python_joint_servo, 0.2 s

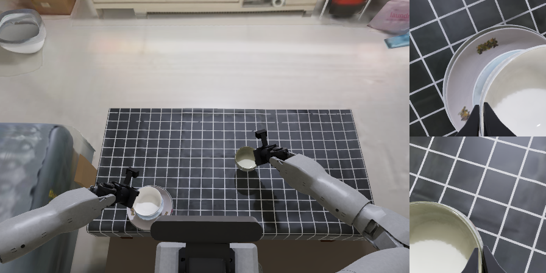R joints -41 -55 71 98 -86 -36 -24, 593 -214 97, 46 24 -85, 34 -94 -8, 4. L joints 57 82 -95 -123 94 36 -22, 390 293 141, 26 -24 -93, -41 -90 12, 4. Camera 61 -8 1307, 45 2 -89, 1 -100 -2
right.servo_j([-0.724, -0.964, 1.231, 1.705, -1.509, -0.625, -0.419])
right.gripper.move(0.004)
left.servo_j([0.992, 1.432, -1.663, -2.153, 1.632, 0.625, -0.381])
left.gripper.move(0.004)

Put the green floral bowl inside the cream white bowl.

right.servo_j([-0.738, -0.978, 1.236, 1.724, -1.524, -0.613, -0.434])
right.gripper.move(0.000)
left.servo_j([0.953, 1.426, -1.650, -2.141, 1.612, 0.607, -0.371])
left.gripper.move(0.000)
